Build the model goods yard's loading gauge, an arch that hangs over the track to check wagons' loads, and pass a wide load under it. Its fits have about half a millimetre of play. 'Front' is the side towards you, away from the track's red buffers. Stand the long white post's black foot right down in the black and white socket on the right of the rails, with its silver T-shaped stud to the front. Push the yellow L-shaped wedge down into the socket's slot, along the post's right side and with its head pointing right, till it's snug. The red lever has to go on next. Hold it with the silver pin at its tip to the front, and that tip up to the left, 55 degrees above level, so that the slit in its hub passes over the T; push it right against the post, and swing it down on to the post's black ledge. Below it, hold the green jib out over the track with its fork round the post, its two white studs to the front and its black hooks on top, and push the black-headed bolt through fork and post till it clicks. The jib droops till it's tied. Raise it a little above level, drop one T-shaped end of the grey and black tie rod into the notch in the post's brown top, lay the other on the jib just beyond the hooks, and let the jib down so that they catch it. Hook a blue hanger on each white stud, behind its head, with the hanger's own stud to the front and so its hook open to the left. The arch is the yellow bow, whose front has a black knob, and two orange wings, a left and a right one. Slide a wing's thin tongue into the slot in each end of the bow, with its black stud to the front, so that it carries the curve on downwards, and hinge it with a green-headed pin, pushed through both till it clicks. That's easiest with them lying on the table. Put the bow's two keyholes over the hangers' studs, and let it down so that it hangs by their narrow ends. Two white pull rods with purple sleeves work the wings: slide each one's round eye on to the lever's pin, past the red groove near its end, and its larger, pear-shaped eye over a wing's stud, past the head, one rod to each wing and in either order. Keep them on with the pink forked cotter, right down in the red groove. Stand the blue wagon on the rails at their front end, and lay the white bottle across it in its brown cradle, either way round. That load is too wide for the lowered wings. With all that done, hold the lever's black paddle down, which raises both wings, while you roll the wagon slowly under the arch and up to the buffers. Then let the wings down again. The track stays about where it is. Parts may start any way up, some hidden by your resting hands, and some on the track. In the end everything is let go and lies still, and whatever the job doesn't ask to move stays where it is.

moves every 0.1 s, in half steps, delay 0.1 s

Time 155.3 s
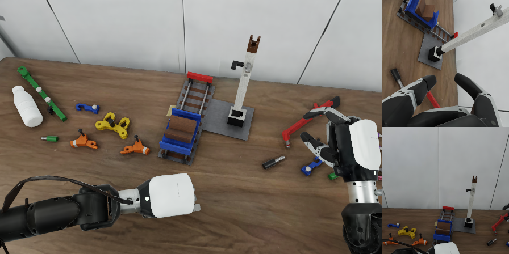C562 R565641325451558565507428569026e597648215 L495685292506600499599494490012e395649270

R541500520511522476500
R533500515508516485500
R524498513506512485500
R522498513506512485500e480520505
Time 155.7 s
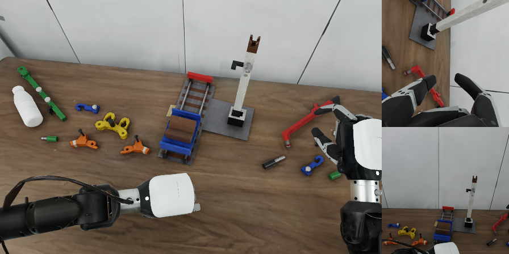C562 R571642327466560572504424565026e596650216 L495685292505600499599495490012e395648271

R520496511508512487500e474528504
R520498509505512493500
R513504504501506496500
R513502504503506493500
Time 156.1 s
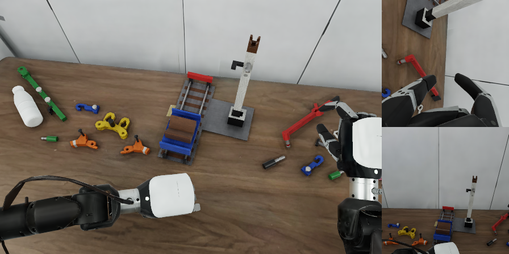C562 R574642329477560577501421562026e592653217 L495685292505600499599495490012e395648271

R515500506503508492500e472526502
R515498508505508491500e466532503
R513500506504508497500
R510502503
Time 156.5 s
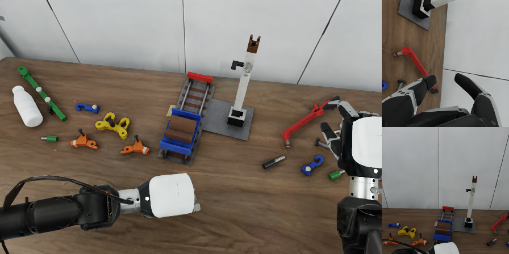C562 R576642330485560579499420560026e589656217 L495685292505600499599495490012e395648271

R504500501
R504498499
R504498499
R504498499
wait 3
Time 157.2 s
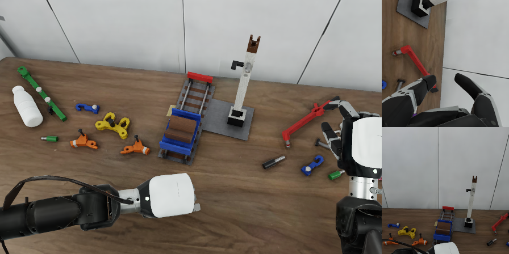C562 R577642330485559579499420560026e588657218 L495685292505600499599495490012e395648271

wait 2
L500506498
L502512498
L501514496498500498491
L502516498
L500516498
